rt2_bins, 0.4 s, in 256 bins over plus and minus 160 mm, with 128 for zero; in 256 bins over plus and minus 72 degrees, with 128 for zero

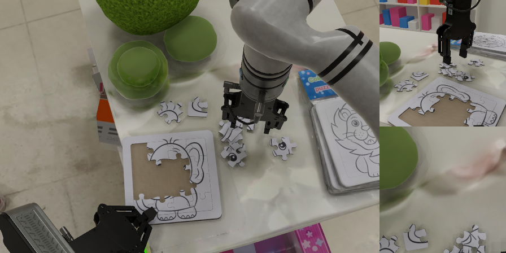R 433 -111 33, 4 -1 -100, -47 -88 -1, 45. L 346 68 24, 35 -81 -46, -92 -39 0, 0. Camera 125 79 839, 37 -12 -92, -30 -95 0

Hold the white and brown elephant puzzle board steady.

0 139 129 123 128 127 119 74 126 128 124 129 129 158 255
